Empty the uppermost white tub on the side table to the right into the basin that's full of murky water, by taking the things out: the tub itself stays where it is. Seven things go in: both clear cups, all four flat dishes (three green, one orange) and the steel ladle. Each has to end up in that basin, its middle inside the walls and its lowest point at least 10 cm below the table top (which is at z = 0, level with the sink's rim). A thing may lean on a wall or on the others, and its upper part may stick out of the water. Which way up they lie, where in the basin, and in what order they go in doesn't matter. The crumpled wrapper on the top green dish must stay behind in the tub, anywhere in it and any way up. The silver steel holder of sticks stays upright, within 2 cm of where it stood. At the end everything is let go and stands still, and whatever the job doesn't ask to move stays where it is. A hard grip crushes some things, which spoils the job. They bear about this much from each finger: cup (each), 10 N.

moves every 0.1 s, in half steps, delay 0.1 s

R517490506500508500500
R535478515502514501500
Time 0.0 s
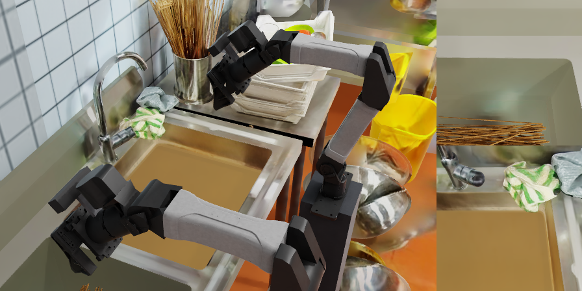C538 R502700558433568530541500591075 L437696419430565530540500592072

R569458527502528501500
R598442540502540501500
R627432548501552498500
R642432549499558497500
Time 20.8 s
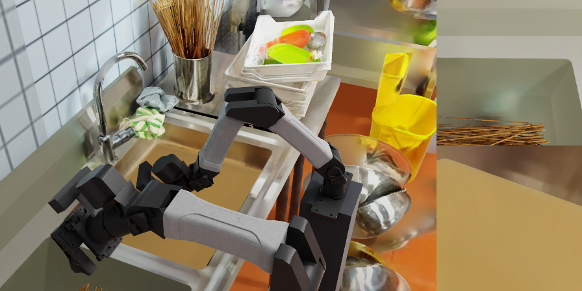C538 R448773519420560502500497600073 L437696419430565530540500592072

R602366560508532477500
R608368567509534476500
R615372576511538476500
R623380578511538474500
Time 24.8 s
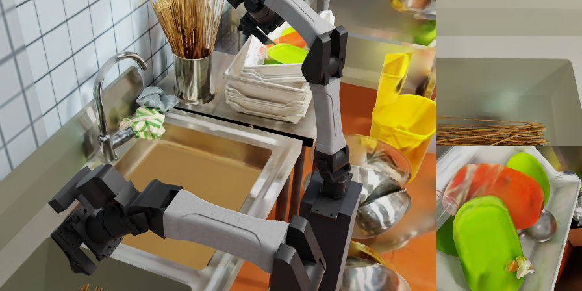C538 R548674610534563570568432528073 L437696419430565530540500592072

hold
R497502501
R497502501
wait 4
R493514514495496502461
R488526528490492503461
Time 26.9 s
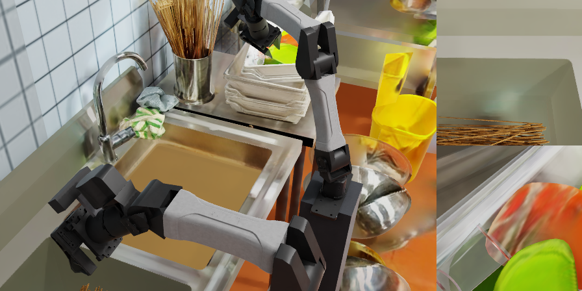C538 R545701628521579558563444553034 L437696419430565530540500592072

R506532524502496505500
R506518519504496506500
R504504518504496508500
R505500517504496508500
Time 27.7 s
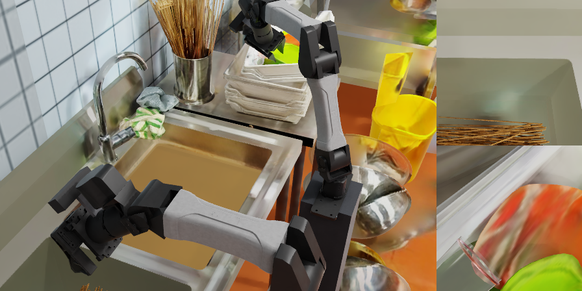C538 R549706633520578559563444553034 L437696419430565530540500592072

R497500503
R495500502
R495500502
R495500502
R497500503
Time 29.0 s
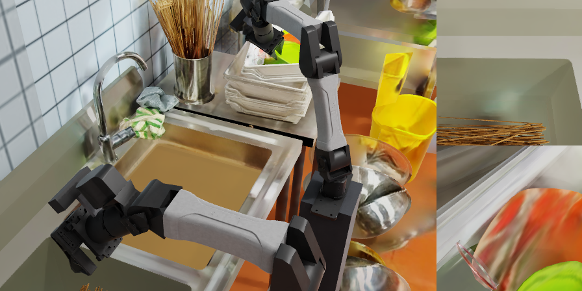C538 R548705634517578560563444554015 L437696419430565530540500592072

R499510496496500499491
R500522494492500499492
R500524494490500498492
R500524494492500497492
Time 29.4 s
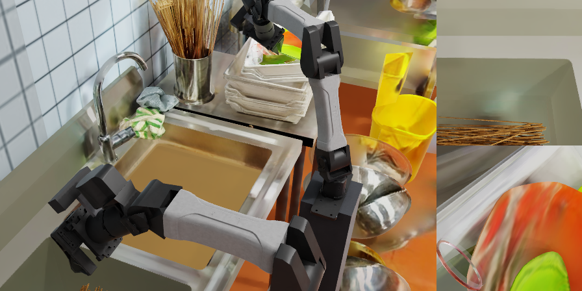C538 R548703634517576563564443552008 L437696419430565530540500592072

R498508482492500497493
R496492471492500497493
R492456457
R494424445496502501493
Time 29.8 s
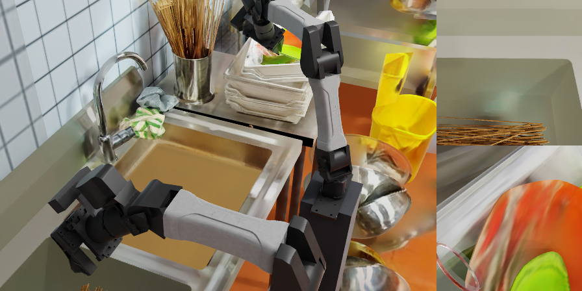C538 R549703634517577562563443553008 L437696419430565530540500592072

R494398447501502503493
R494388457506502502495
R496404469506502502500
R499424480506502500500
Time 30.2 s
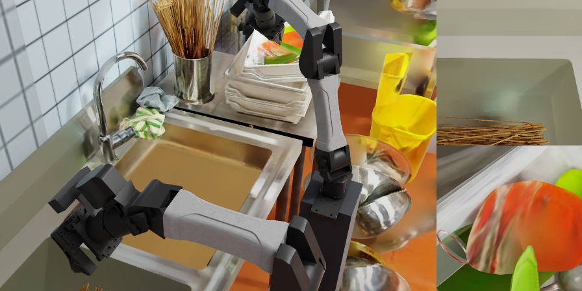C538 R548689628516577562565445553002 L437696419430565530540500592072

R501462485
R502486490
R498492495
R496486501505500498498
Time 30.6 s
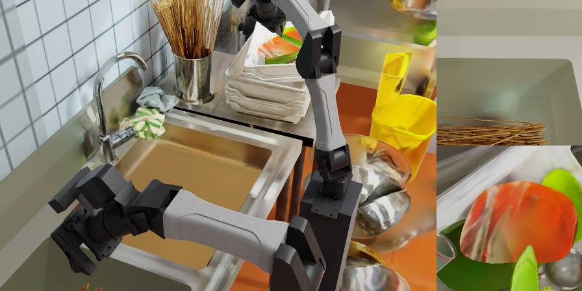C538 R548684626516578561565445553002 L437696419430565530540500592072

R494480504509500499498
R492478505511500500498
R494480506511500500498
R498482506509502499498
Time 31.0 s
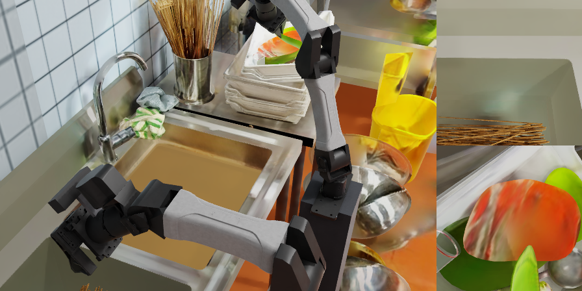C538 R548684625516578561564445553002 L437696419430565530540500592072

R502486507507502498498
R504488508506502500498
R502496505
hold
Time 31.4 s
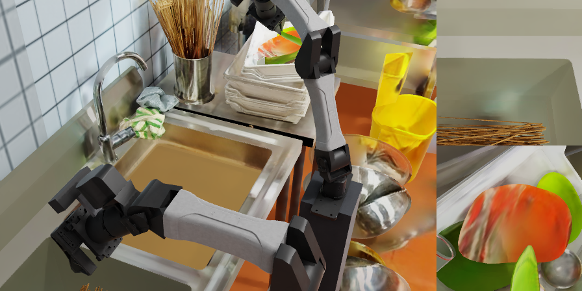C538 R548682626517576563565443551002 L437696419430565530540500592072

hold
R499504502
R500504500
R500504500
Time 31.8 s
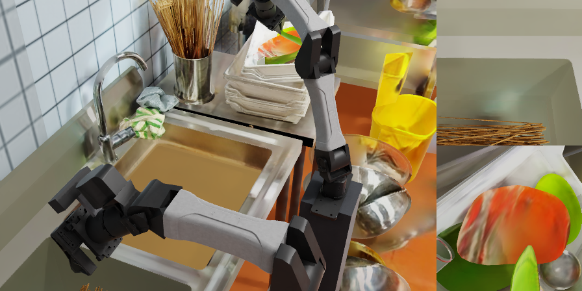C538 R547682626516575564565443551002 L437696419430565530540500592072

R501504498
R501504498
R501504498
hold
hold
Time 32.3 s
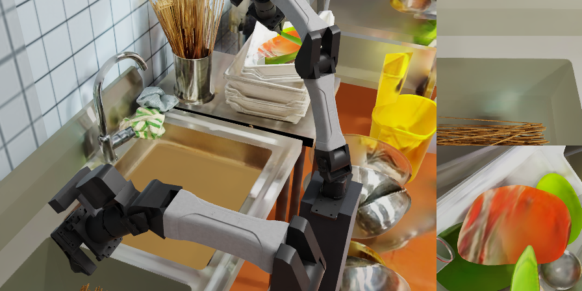C538 R547682626517576563565443551002 L437696419430565530540500592072

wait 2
R496490482502500501498
R490482462506498502498
R479466424511492504498
R470440395518484509498
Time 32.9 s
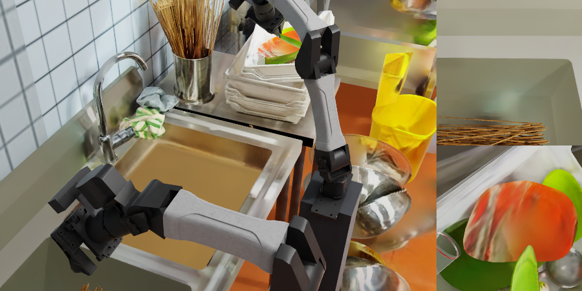C538 R547685623518577561563443553002 L437696419430565530540500592072

R464420370523474513498
R462414359524466515498
R449450360521460512498
R434488365518458509498
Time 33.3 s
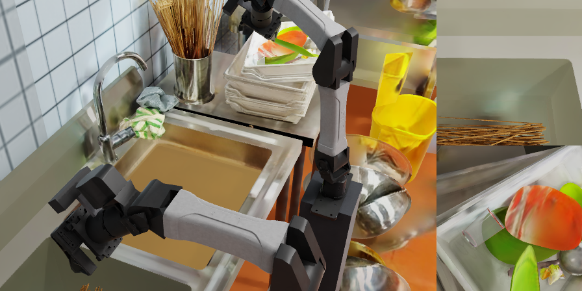C538 R539676602503572569555441559002 L437696419430565530540500592072

R415534388512458507498
R403560410512462507498
R397576433512466509498
R393580444514468514498
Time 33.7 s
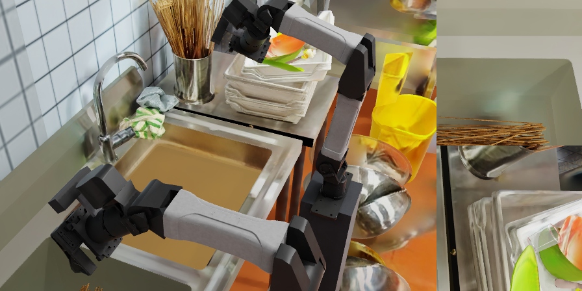C538 R526684581485570570536438570002 L437696419430565530540500592072

R389580453513470517498
R383578458514472520498
R380578461513472522498
R378584462512472519498
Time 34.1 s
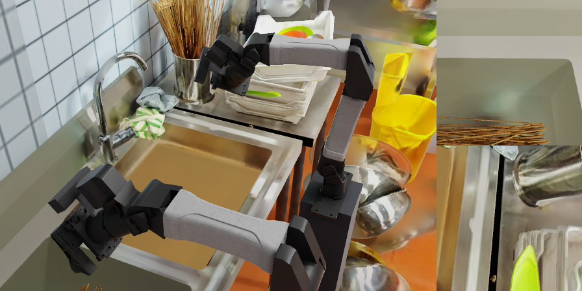C538 R512702571473569567523437574002 L437696419430565530540500592072

R379598463512472515498
R382602462510472514498
R387604459510472514498
R388604457509472516498
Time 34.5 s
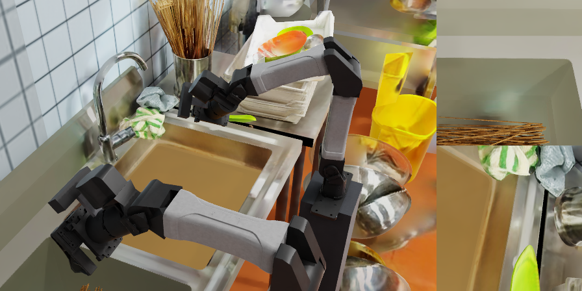C538 R496722563462567564513435575002 L437696419430565530540500592072

R390606456509474516498
R393610455509476516498
R399614455507478517498
R406614455507480517498
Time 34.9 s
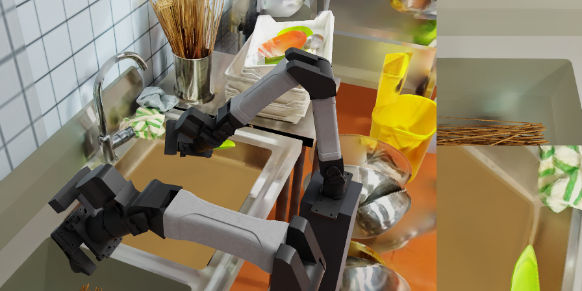C538 R483744556454565560503433574002 L437696419430565530540500592072

R412616455505482517498
R415618454505482517498
R415618454505482517498
R408614454504484518498
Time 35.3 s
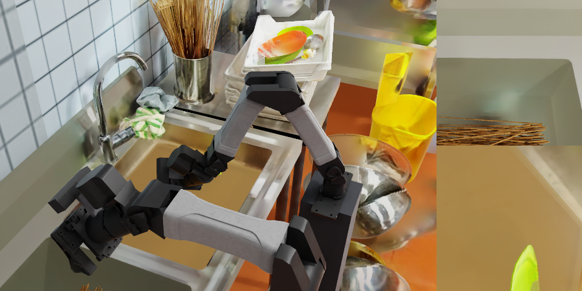C538 R475769549449564557496432573002 L437696419430565530540500592072

R404598454503486520498
R406586455503486520498
R419570460504488518498
R431562467503488516498
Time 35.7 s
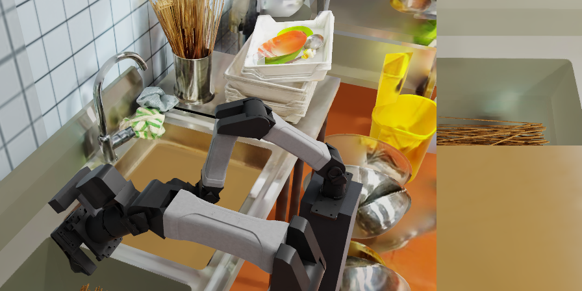C538 R466790543443562554493431572002 L437696419430565530540500592072

R444552473504490512498
R453546477503492510498
R459536479504494508498
R463530480504494506498
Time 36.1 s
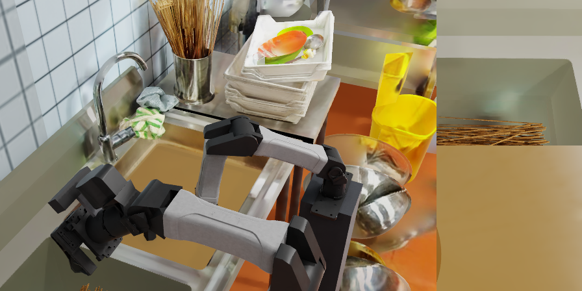C538 R460801539439560552493431572002 L437696419430565530540500592072

R469520485504494506498
R474514489503496503498
R483504494
R483498494
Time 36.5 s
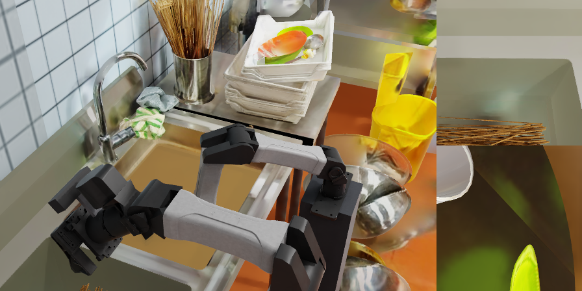C538 R457806537437559551492430571002 L437696419430565530540500592072

R488496493
R489498494
R489498494
R489498494
R491498495
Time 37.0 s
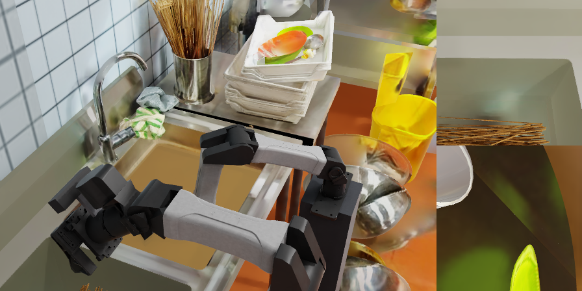C538 R456805537437558551493430571002 L437696419430565530540500592072

R495500496
hold
R503504503
R503502503
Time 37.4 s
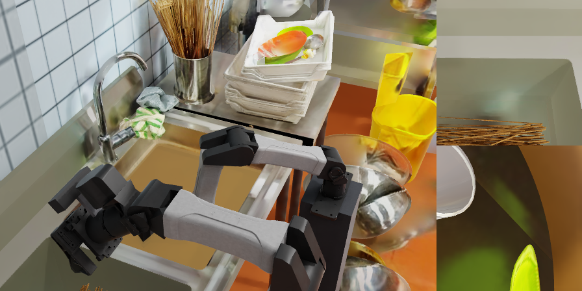C538 R455805536436558551493430571002 L437696419430565530540500592072

hold
hold
hold
R501500503500500500526
R502500501500500500526
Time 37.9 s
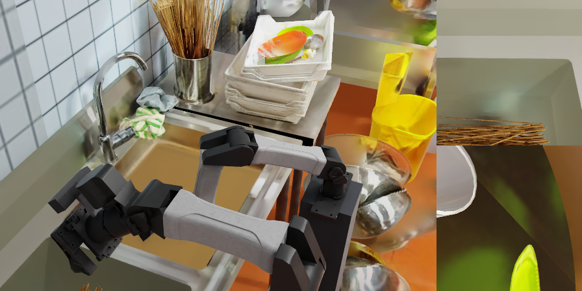C538 R455805536436558551492429570004 L437696419430565530540500592072

R502500501500500500522
hold
hold
hold
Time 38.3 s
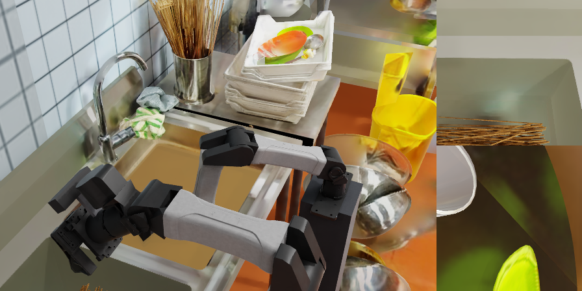C538 R455805536436558551492429570029 L437696419430565530540500592072

hold
R509486488
R517470476
R529430474497504503500
R527386473492508510500
R518338498486516522500
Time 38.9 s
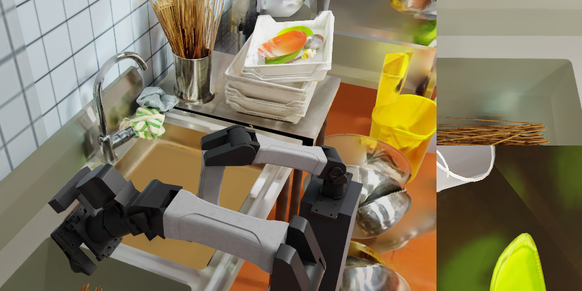C538 R462804535439561551488429569029 L437696419430565530540500592072

R511316521482524532500
R522320538480528531500
R537334550479530529500
R552348557477530522500
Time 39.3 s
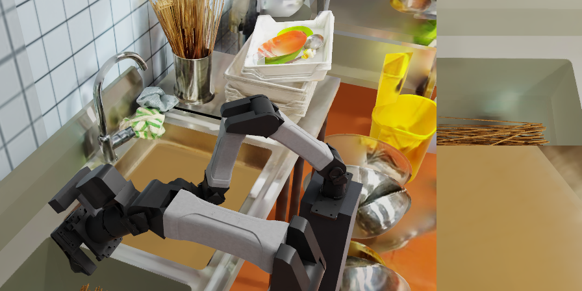C538 R465777536436556553503433575029 L437696419430565530540500592072

R561354556476530519500
R566358554475530521500
R571362551474530520500
R580372550471530521500
